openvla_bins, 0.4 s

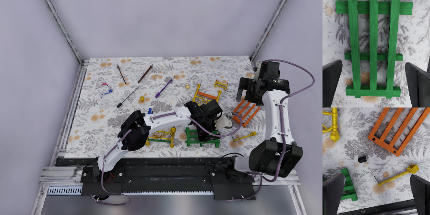R 402 -32 870, 14 2 99, 97 21 -14, 84. L 221 124 938, 52 43 74, 0 86 -51, 84. Camera 949, -2 -51 -86

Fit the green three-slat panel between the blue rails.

128 127 128 128 128 128 255 139 135 145 129 129 126 255
